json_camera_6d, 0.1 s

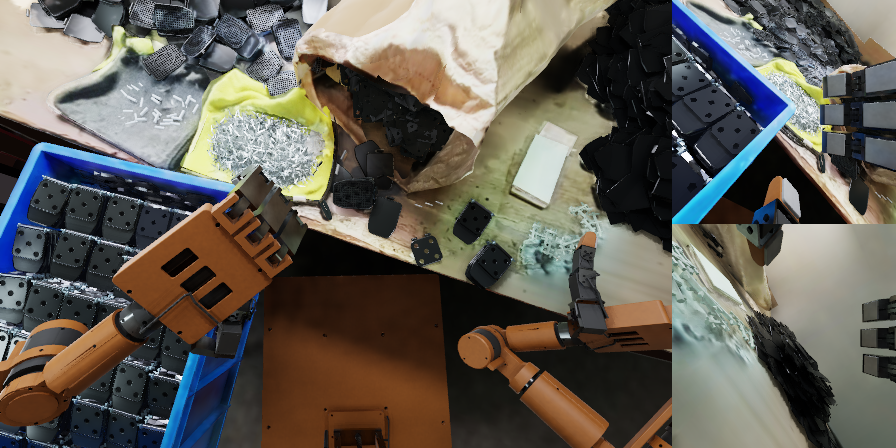R 495 36 539, -1 -85 53, -100 0 -1, 114, tips -129 -30 147, -227 -163 110, -205 -195 107, -177 -221 95. L -138 36 505, -30 -10 95, 10 -99 -7, 62, tips -132 55 133, -155 126 129, -130 154 129, -104 177 117. Camera 636, 1 -17 -98
{"right": {"position": [0.495, 0.036, 0.539], "rotation": [-0.011, 0.533, 0.846, -1.000, 0.001, -0.013], "gripper": 0.114, "thumb": [-0.129, -0.030, 0.147], "index": [-0.227, -0.163, 0.110], "middle": [-0.205, -0.195, 0.107], "ring": [-0.177, -0.221, 0.095]}, "left": {"position": [-0.138, 0.036, 0.505], "rotation": [-0.949, -0.079, -0.306, 0.104, -0.992, -0.067], "gripper": 0.062, "thumb": [-0.132, 0.055, 0.133], "index": [-0.155, 0.126, 0.129], "middle": [-0.130, 0.154, 0.129], "ring": [-0.104, 0.177, 0.117]}}

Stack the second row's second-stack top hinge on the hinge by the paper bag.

{"right": {"position": [0.495, 0.036, 0.538], "rotation": [-0.011, 0.533, 0.846, -1.000, 0.001, -0.013], "gripper": 0.114, "thumb": [-0.129, -0.030, 0.147], "index": [-0.226, -0.162, 0.111], "middle": [-0.204, -0.195, 0.108], "ring": [-0.176, -0.221, 0.095]}, "left": {"position": [-0.204, 0.048, 0.501], "rotation": [-0.953, -0.015, -0.303, 0.043, -0.995, -0.087], "gripper": 0.061, "thumb": [-0.132, 0.054, 0.133], "index": [-0.155, 0.126, 0.129], "middle": [-0.130, 0.154, 0.129], "ring": [-0.104, 0.177, 0.117]}}
